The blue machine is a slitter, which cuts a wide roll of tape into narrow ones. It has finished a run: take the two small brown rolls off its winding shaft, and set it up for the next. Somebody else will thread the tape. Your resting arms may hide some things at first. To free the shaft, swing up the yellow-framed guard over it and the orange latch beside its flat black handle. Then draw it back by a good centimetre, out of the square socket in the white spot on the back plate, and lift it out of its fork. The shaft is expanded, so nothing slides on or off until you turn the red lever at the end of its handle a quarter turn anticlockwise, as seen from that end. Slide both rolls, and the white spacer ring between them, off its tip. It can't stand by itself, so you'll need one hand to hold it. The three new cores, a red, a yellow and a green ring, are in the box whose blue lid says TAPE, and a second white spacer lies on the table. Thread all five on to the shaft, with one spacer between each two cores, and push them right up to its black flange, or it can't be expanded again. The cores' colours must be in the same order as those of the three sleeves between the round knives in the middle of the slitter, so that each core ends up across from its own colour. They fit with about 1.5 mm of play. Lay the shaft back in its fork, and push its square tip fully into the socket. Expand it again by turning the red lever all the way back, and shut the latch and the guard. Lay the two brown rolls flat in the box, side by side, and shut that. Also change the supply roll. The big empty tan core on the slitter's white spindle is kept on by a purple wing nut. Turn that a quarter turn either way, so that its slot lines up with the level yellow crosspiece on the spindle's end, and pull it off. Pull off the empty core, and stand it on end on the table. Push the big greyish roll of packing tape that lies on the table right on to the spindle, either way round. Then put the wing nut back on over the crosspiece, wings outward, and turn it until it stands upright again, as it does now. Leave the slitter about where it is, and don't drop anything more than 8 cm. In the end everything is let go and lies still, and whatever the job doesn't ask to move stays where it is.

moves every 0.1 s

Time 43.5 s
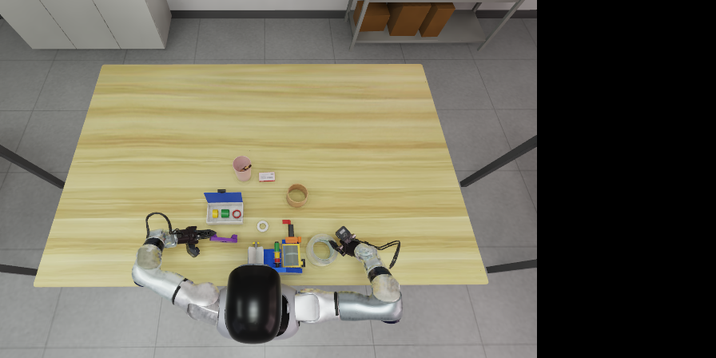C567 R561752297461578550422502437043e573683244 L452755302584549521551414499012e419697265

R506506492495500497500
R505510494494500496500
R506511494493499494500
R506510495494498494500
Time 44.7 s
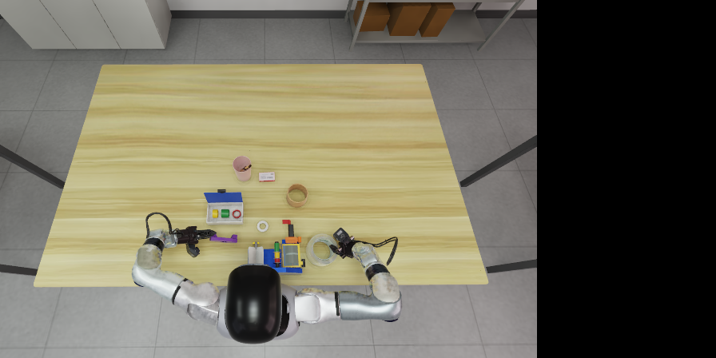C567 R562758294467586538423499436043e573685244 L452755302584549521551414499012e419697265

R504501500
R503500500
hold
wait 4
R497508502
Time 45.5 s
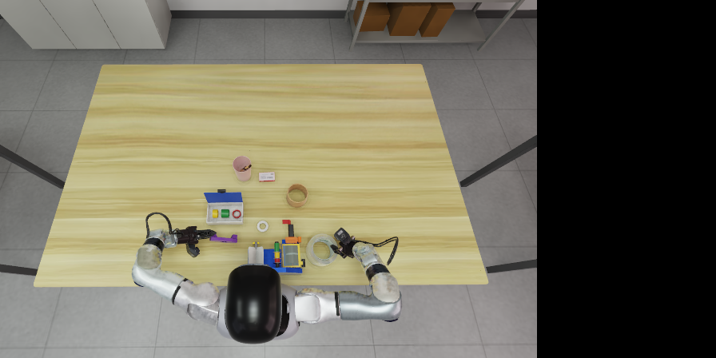C567 R562758294468587538423500436043e573686245 L452755302584549521551414499012e419697265

R494515505
R493519508
R494518509
R497511506501500499460
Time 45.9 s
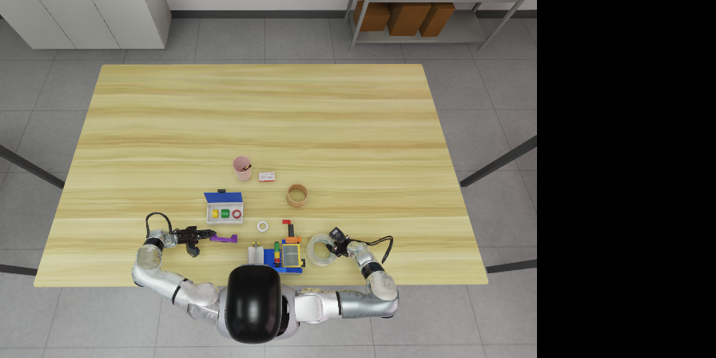C567 R559765296467587537424499435036e574692246 L452755302584549521551414499012e419697265

R500504503501500499460
R502500501501500499472
R501501501500500500481
R501501501500500500481
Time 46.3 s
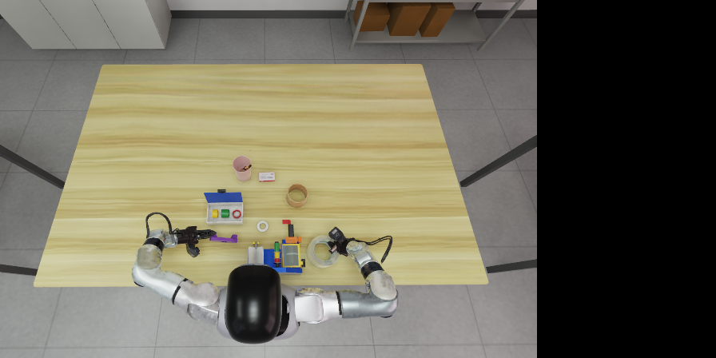C567 R560765296467587538424499435020e574693246 L452755302584549521551414499012e419697265

R500501500500500500481
R499494500
R499487500
R498478501507499496490
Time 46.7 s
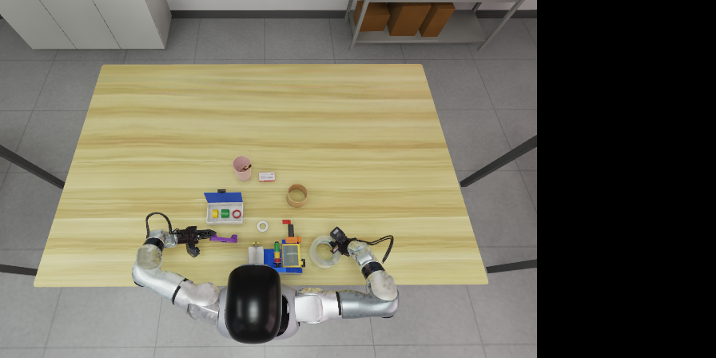C567 R561763296470588538424502435020e574690246 L452755302584549521551414499012e419697265

R496473505514499493490
R493473507519498490490
R490475508520498490490
R492479505519498490490
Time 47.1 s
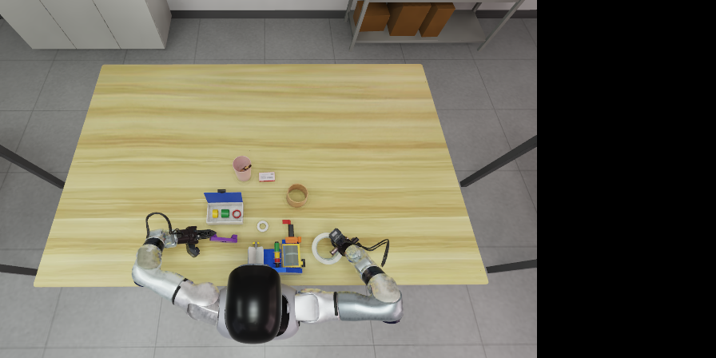C567 R562754298483582555426526438020e572681244 L452755302584549521551414499012e419697265

R493481504519498489490
R494483503519498489490
R494484502519498488490
R495486500518498488490
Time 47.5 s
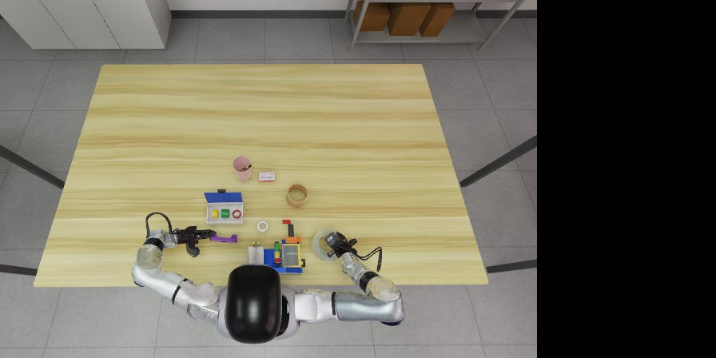C567 R561748299494569572434551446020e571678243 L452755302584549521551414499012e419697265

R495487500518498488490
R496489499518498487490
R496490499518499487490
R496493498518499487490
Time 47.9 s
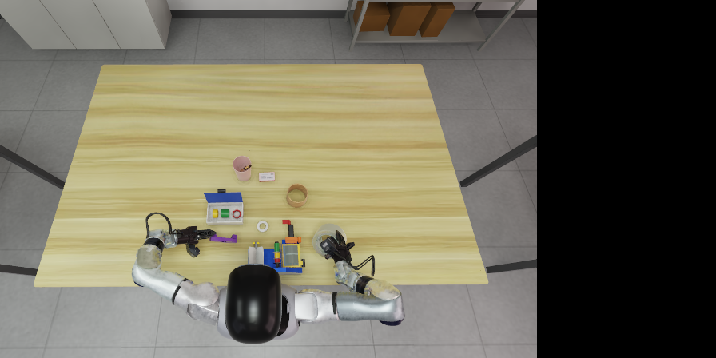C567 R560744299503551586444572459020e572680243 L452755302584549521551414499012e419697265

R496493498518498486490
R497495498518498486490
R497495498519498485490
R497499498519498485490
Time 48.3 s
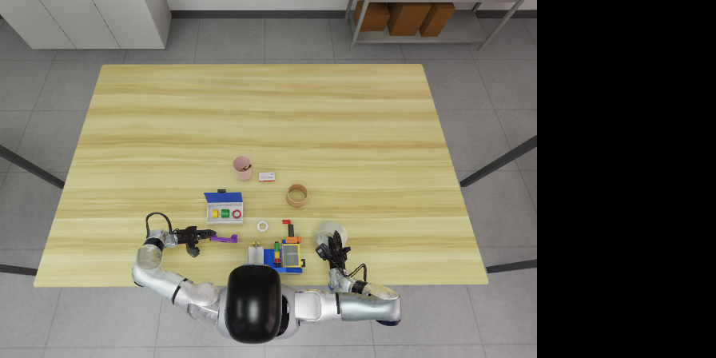C567 R559743299508529595458588476020e574690242 L452755302584549521551414499012e419697265

R498501497518499484490
R498503497518499485490
R498504497517498485490
R498503498512498489490
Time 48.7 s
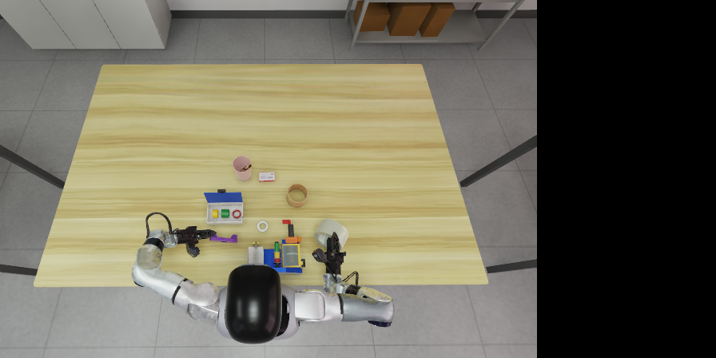C567 R558745299510507599473596496020e574703241 L452755302584549521551414499012e419697265

R498504498510498490490
R498505498511499491490
R497507497512499491490
R498503498508499493490
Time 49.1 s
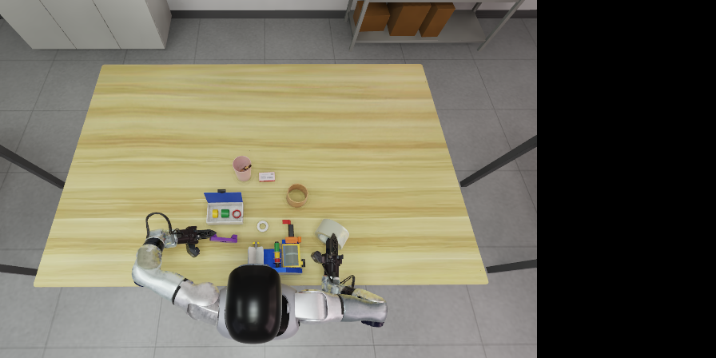C567 R558747299510494599483598508020e573710240 L452755302584549521551414499012e419697265

R498501498503498496490e498507493
R497499499e499502494
R497499500
R496497502
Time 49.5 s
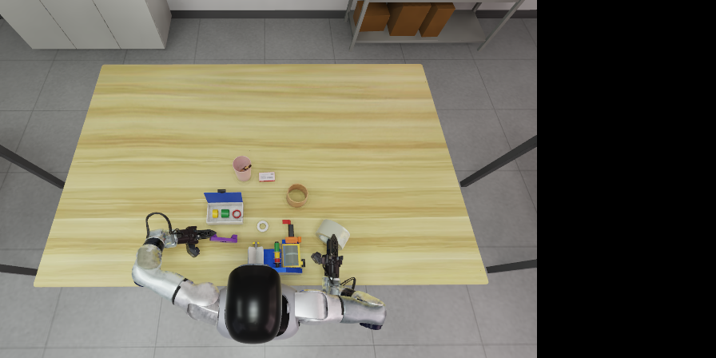C567 R558747298509492599486599509020e572711238 L452755302584549521551414499012e419697265

R497499500
R497500500
R498500499
hold
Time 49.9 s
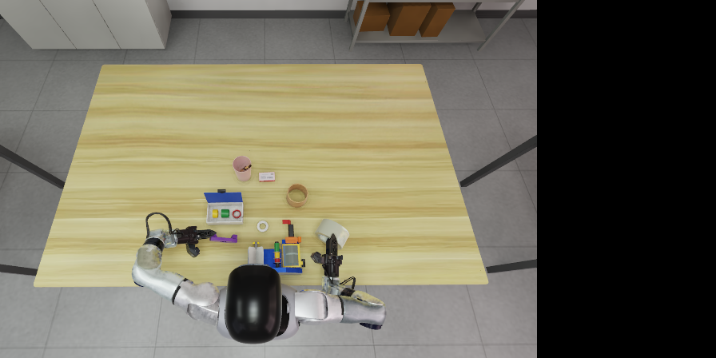C567 R558746299509492599486598509020e572711238 L452755302584549521551414499012e419697265

hold
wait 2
R500503500
R500506500
R500506500
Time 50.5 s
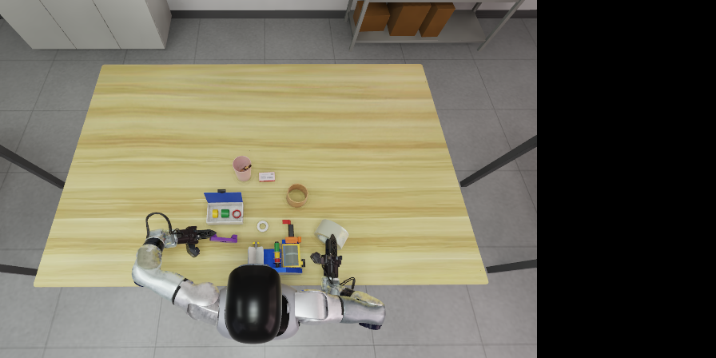C567 R558747298509492599485598509020e572712238 L452755302584549521551414499012e419697265

R500506500
R500507500
R500506500e497508494
R501503500e497505494
